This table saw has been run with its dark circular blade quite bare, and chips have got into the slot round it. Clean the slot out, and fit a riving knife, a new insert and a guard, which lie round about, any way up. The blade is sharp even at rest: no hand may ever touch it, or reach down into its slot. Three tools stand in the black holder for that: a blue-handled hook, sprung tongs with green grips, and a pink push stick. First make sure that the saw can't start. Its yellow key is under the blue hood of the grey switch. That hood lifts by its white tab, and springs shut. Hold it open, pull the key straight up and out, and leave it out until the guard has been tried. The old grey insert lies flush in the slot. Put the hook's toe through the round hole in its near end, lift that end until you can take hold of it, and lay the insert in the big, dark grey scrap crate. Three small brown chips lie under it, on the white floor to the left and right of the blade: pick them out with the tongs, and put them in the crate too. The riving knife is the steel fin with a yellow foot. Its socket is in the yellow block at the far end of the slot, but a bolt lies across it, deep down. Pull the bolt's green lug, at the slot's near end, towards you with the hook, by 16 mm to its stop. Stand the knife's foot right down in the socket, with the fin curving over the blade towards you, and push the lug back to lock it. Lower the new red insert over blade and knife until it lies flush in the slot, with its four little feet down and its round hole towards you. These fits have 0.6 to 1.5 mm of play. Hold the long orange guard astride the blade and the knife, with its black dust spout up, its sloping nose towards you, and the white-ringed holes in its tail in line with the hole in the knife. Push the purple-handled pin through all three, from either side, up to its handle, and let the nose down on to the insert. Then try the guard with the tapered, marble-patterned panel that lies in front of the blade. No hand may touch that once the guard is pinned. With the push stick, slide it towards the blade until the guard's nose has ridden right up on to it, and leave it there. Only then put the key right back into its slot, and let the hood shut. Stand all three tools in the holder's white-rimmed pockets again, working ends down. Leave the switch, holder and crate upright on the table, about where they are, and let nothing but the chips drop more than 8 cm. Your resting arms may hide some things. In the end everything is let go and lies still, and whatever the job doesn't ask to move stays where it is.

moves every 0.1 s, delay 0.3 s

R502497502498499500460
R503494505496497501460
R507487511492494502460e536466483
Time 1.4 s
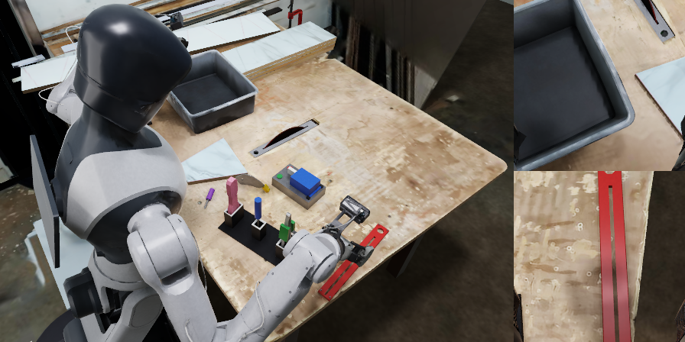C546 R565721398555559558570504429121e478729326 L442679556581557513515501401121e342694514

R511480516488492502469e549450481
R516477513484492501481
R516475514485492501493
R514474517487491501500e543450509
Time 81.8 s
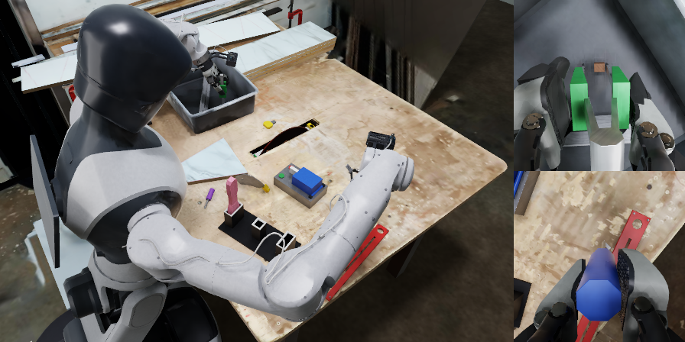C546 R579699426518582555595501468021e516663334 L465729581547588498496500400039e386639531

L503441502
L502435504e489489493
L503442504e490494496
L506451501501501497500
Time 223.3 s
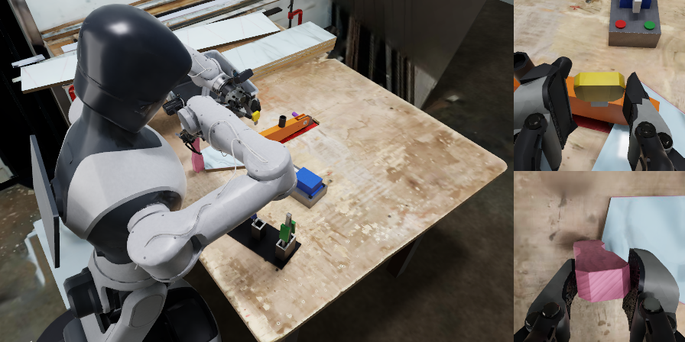C546 R446718498476581554579484559035e508656401 L499718528574530440437500422036e411642528

hold
hold
hold
R496498497
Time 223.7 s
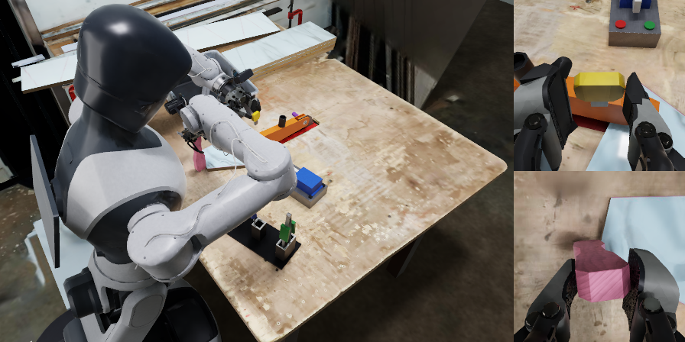C546 R447718499476581554579484559035e508656401 L499718528574530440437500422036e411642528

R491496493
R486487487
R483478484
R494469480500498502490
R504465477500497503490
R519471469500497507490
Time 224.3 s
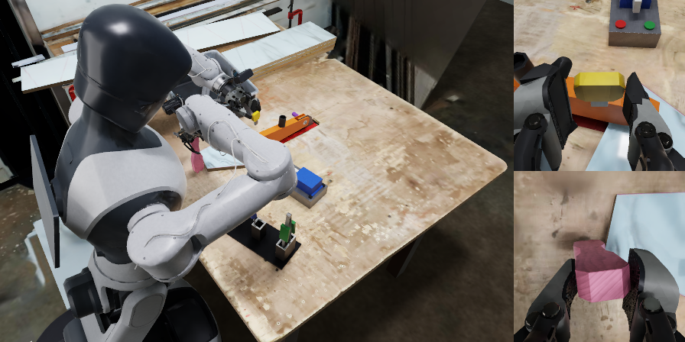C546 R445715496477581553580484558035e509655399 L499718528574530440437500422036e411642528

R526479459499495510490
R536485451498495511490
R538485447498494510490
R540487445497494507490
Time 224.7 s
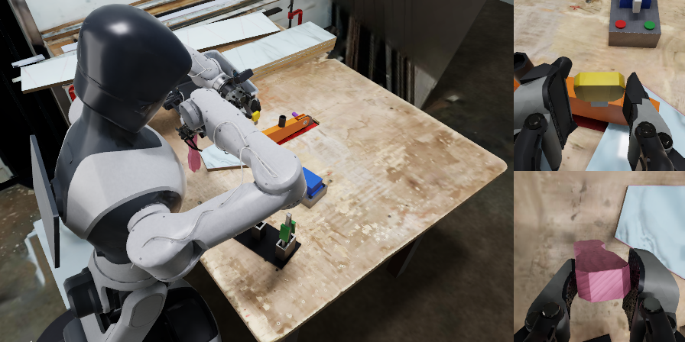C546 R448704484469580551578490562035e513653387 L499718528574530440437500422036e411642528

R540488445496494504490
R537491451497494499490
R534492456499494496490
R525494464501494494490
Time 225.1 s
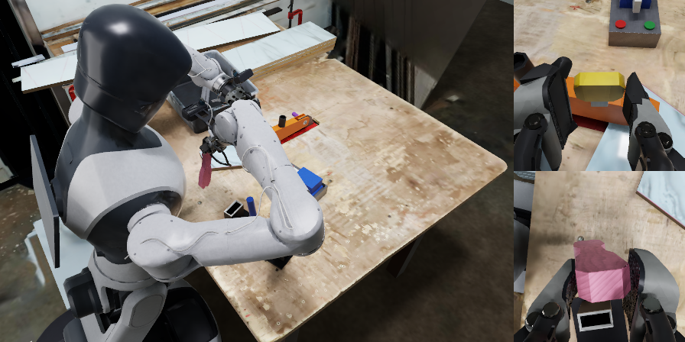C546 R463700462455579542571502571035e520658363 L499718528574530440437500422036e411642528

R520495473501496493490
R511497482501497495490e494492482
R505496489501498497490e495491487
R501498494
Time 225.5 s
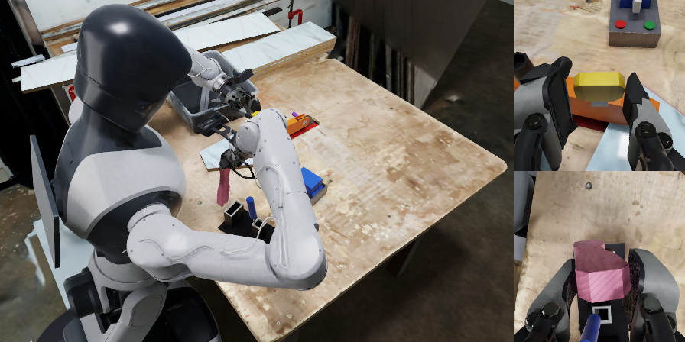C546 R477698445457583537565500576035e519659346 L499718528574530440437500422036e411642528

R498498498
R497499499
R497499499
R497499499
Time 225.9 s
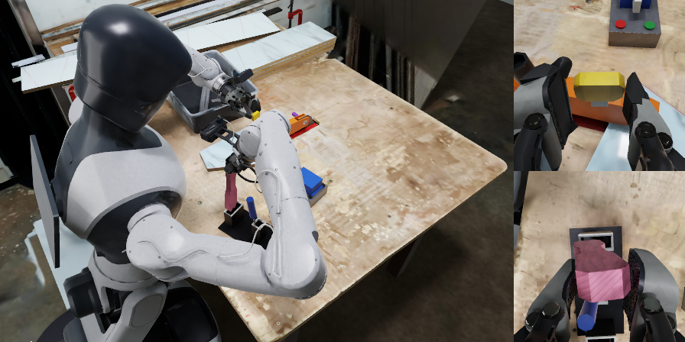C546 R480697442460584537563496577035e518658341 L499718528574530440437500422036e411642528

R497499499
R496499499
R497499499
hold
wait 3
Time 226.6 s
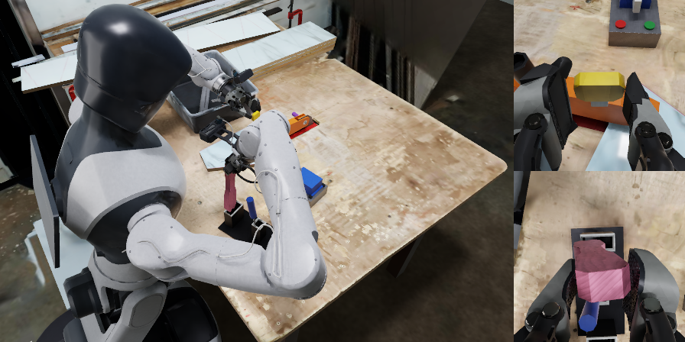C546 R479697441460584536563496578035e517658341 L499718528574530440437500422036e411642528

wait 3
R501502501505503496490
R502505502510506493490
R500513499507504496490
R499520498
R500526499
R500526499
R500523499
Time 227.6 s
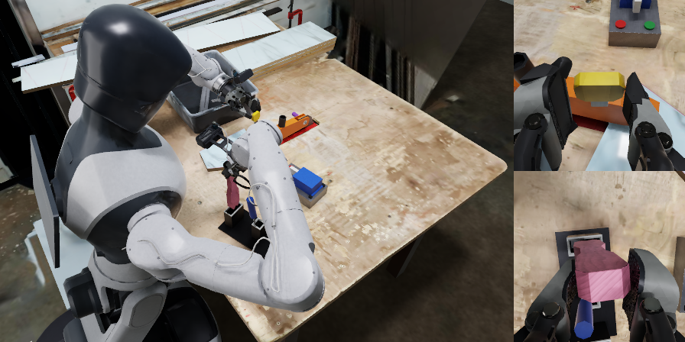C546 R480700442468583546566485574035e516661336 L499718528574530440437500422036e411642528

R500519500
R499516500
R499513499
R500510499
